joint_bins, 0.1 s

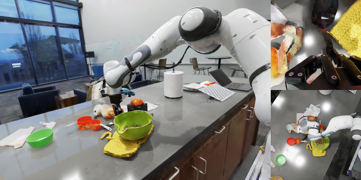R joints -18 42 31 -89 -23 121 -53, 677 81 29, -7 0 -100, -95 30 6, 19. Camera 27 482 412, 74 -62 -26, -65 -75 -7

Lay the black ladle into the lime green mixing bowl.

131 128 126 132 126 123 129 0
